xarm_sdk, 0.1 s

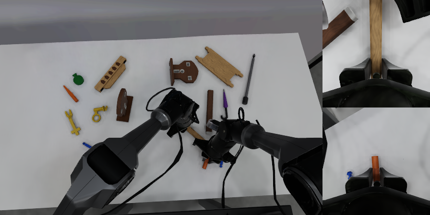R 232 -146 15, -27 14 -95, 47 88 0, 13. L 355 -72 16, -4 -17 -98, -71 70 -9, 18. Camera 177 18 774, 31 -1 -95, -3 -100 0
right.set_servo_cartesian([232.5, -145.6, 15.0, -179.8, -17.6, 151.7])
right.set_gripper_position(112)
left.set_servo_cartesian([354.9, -71.6, 15.7, -174.6, -8.4, -135.4])
left.set_gripper_position(154)

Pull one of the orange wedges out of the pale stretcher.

right.set_servo_cartesian([218.1, -136.6, 16.8, -180.1, -17.4, 151.9])
right.set_gripper_position(0)
left.set_gripper_position(52)
